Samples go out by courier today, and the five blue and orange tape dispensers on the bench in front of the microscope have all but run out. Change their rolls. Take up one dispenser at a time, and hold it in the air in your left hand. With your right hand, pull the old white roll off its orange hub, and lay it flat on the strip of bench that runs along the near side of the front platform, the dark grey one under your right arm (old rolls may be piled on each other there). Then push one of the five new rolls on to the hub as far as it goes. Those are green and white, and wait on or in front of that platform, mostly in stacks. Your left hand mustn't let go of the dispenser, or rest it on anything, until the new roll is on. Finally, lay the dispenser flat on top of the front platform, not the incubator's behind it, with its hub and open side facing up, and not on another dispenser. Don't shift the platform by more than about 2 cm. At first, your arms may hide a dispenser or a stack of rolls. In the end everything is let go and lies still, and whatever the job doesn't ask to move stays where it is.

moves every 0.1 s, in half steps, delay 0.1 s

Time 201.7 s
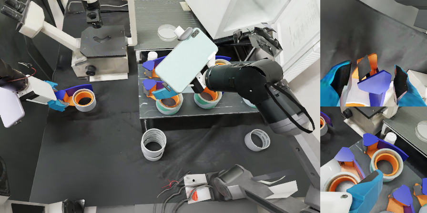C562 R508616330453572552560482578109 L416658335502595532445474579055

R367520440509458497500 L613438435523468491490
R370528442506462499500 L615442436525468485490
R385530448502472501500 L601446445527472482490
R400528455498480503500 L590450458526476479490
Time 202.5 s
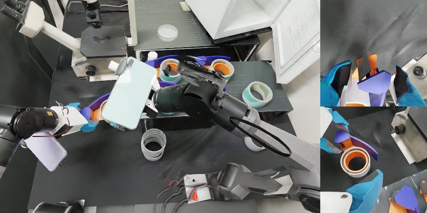C562 R478626313441573534534484593109 L445649314505589545425474561055

R490490508 L499472523513498499490
R492488509505500503500 L499472523513498499490
R493488510505500503500 L497472522513498499490
R493488510505500503500 L496472524512498501490
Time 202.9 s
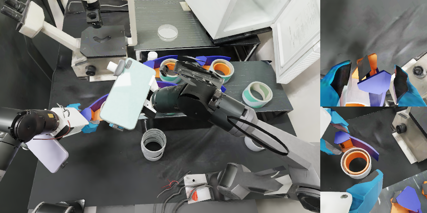C562 R477626313441573535534484593109 L445648314505589546425473561055

R494490508 L496478519510498500490
R497492505 L497482515507498500490
R498496503 L499486509
L499492504
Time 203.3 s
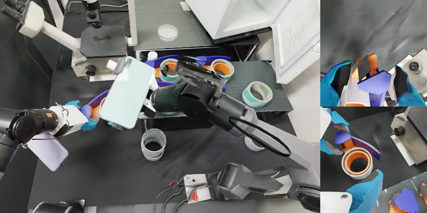C562 R477625314441572536534483592109 L445646317505587549425471559055

L501496503
hold
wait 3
R494510505
R489518512
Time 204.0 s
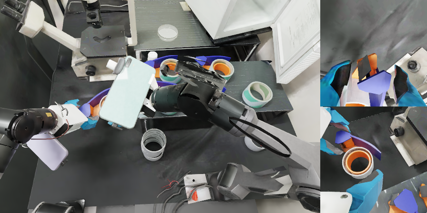C562 R476625314440572536534482592109 L445645317505587550425470559055

R470542526497498501500
R457564534
R453574533
R454570529
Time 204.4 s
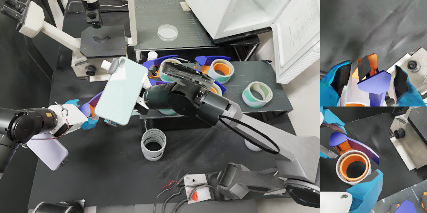C562 R470633319440572535533482593109 L445645317505587550425470559055

R466550521
R474534513
R487520505
R494510501
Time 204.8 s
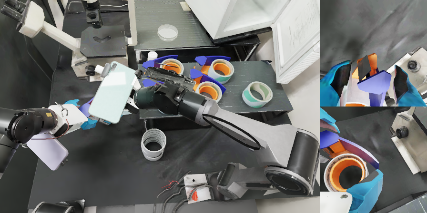C562 R465639323440572535533482593109 L445645317505587550425470559055

R499506497
R501506496
R501504496
R502506497
R502506497496500499460
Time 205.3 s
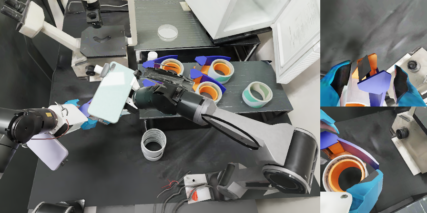C562 R465639322440572535533483593109 L445645317505587550425470559055

R502504497497500498460
R503502499498500499464
R502502497498500499472
R502502497498500499473
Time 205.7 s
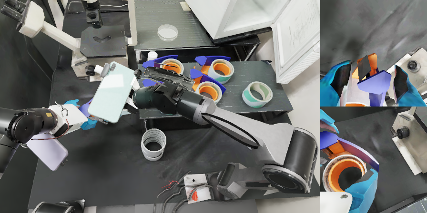C562 R465640322440572534533483593086 L445645317504587550425470559055

R502502497498500499473
R502488497
R502476494
R501444488
R500418483
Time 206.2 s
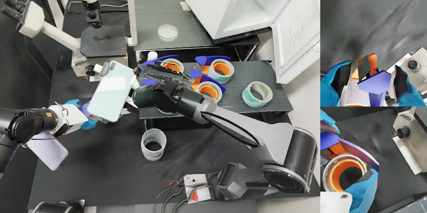C562 R465637322441573533533484593086 L445645317505587550425470559055

R518402481499504502490
R536396479499506504490
R581404478494514508490
R616412480493522510490
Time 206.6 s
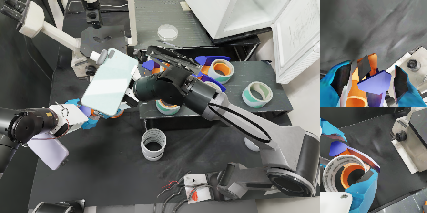C562 R470623318441574533535486593086 L445645317505586550425470559055

R647430484493530514490
R657450480491536516490
R663470479493542517490
R663480479495546518490
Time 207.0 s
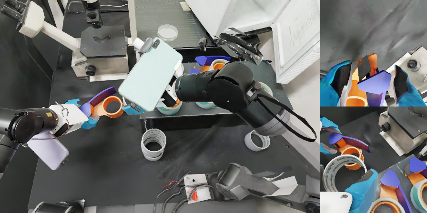C562 R496613316443571542553493585086 L445645317505586550425470559055

R663488481501554520490
R662492483505558521490
R661498485511566520490
R662502487515570517490
